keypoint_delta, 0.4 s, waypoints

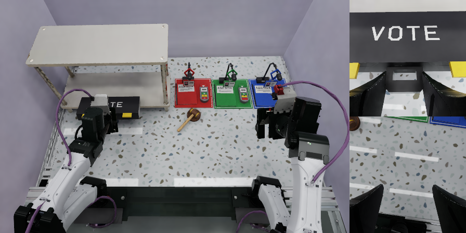R 307 724 373, -10 68 73, 99 0 13, 75. L -291 827 461, -7 49 87, 100 5 5, 54. Camera 964, -2 87 50, 100 2 0

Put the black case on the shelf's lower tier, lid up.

R500500501495500498504501498 L503481510473465512555472518
